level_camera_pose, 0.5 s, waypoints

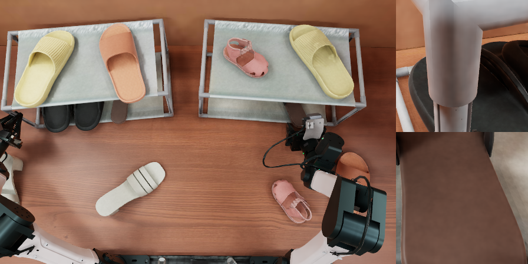R 348 944 297, -7 52 85, 100 -1 8, 78. L -559 841 297, 33 13 93, 94 0 -33, 12. Camera 969, 0 96 28, 100 0 0
R587736324493552585600499508078 L360710324533513593594500467012

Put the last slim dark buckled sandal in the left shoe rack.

R586736326493552585600501507079 L360710324533513593594500467000
